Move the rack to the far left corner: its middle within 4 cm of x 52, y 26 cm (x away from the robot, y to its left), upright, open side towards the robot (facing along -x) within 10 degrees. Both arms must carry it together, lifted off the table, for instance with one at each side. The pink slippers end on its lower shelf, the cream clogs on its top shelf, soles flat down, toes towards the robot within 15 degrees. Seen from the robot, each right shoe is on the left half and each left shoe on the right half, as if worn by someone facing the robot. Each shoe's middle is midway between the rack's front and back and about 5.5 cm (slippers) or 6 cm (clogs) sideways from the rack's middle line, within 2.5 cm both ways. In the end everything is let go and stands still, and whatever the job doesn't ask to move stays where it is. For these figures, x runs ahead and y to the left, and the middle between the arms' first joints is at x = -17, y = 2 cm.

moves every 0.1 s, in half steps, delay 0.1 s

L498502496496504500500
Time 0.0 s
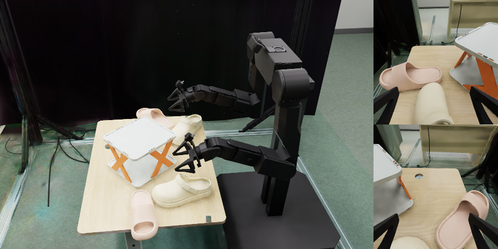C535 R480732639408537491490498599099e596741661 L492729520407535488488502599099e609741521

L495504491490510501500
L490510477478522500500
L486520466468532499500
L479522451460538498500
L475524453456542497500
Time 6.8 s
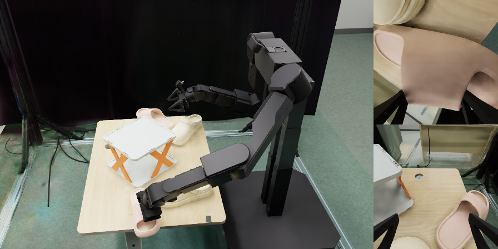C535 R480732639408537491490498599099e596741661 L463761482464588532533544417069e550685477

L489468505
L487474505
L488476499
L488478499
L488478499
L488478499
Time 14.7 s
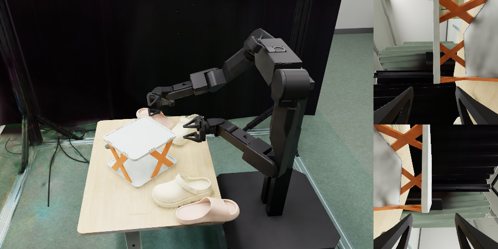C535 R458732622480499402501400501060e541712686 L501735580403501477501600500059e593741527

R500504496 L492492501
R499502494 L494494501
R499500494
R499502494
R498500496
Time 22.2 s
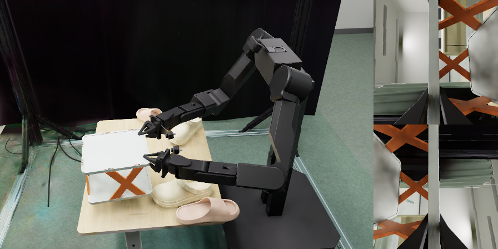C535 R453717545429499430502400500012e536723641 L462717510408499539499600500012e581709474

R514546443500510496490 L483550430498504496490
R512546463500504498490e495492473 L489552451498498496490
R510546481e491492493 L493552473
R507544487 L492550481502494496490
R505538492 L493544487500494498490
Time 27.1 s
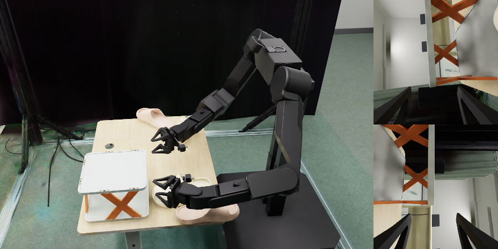C535 R467734554423500436501400500065e543727652 L475735490411515543513599492066e590703468

R505484637498500500510 L538496577463522454509
R496484644500500502514 L529488586465526456513
R497484642500500502510 L518472578466528460509
R499488643500502500514 L519484566466530458513
R501488641500502500510 L522498559467532456509
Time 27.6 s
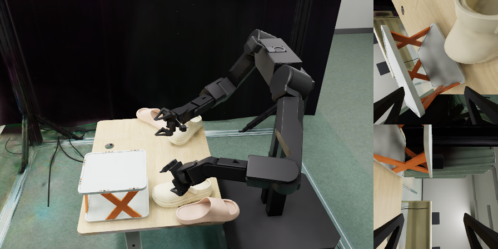C535 R467731588424499435500400500086e550722680 L485739504438567542552574457085e584687461

R501488643502500500510 L518504554471534457511
R498490645502502500506 L513506562474536457508
R496490644502502500505 L511514549474540457506
R497494642 L508518537474542457500
R494498632 L506524515474540457500
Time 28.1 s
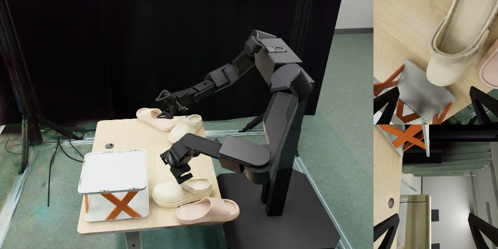C535 R467727622425498434501400502098e560711702 L492741515487593533554535424099e561676466

R493504624504506498500 L507526513476544457500
R497508586 L503524506478538463500
R498510558 L501520506479534468500
R499508526 L500514502484522478500
R500508514 L494508499489512487500e458468538
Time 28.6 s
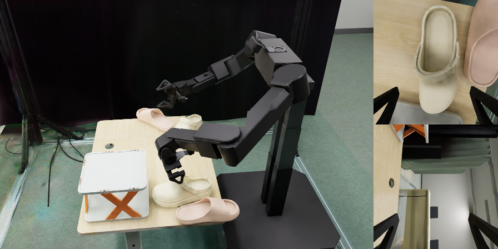C535 R466726643424499435501400500099e565703711 L495746519529595514530505405099e540666478

R501508510 L494502497494506495500e476472521
R501508510 L489496491494502501500
R501508510 L494498499
R501508510 L496498502
R501506508 L496498502
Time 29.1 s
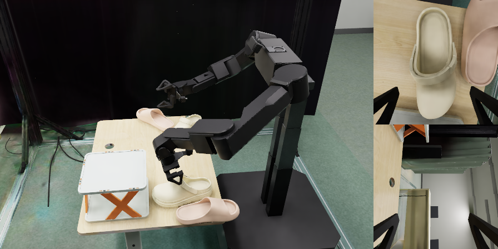C535 R466726644424499435501400500099e565703711 L495747518533594510526500404099e536662482

R500502504 L496498502
L496496502
L496496502
L496498502
hold
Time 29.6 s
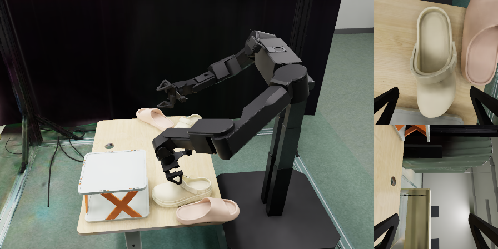C535 R466727644424500435501400500099e566703712 L495747518533594509526500404099e536662482

hold
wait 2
L504510502
L508520505
L519544508
L529564511e495526511
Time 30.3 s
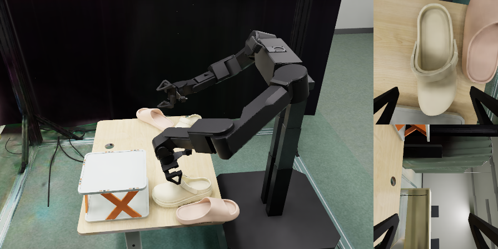C535 R466727644424500435501400500099e566703712 L494748519531595509526501403099e536663483

L541576510501498494500e497534514
L536570504497500494500
L530554501
L526544501
L518524500
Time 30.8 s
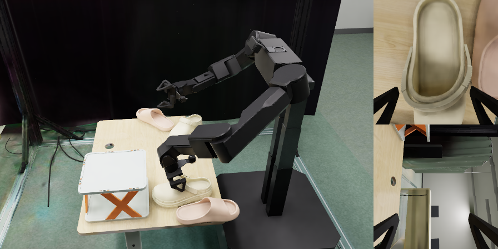C535 R466727644424500435501400500099e566703712 L498760521531595509527501404099e535668485

L514516502
L514512502
L514512502
L514514502
L514514502
L512510501
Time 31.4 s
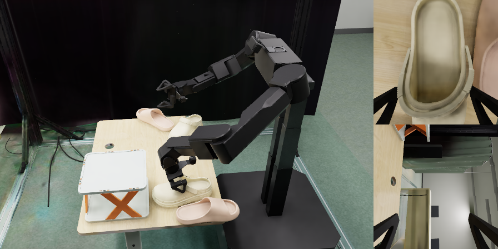C535 R466727644424500435501400500099e566703712 L499761521531594509527501404099e535669485

L506506501
hold
hold
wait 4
L500500500500500500460
L500500500500500500460
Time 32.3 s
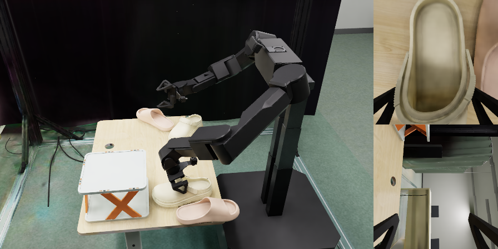C535 R466727644424500435501400500099e566703712 L500762521532594509527500404092e535670485

L500500500500500500460
L500500500500500500460
L500500500500500500460
L500500500500500500460
L500500498500500500460
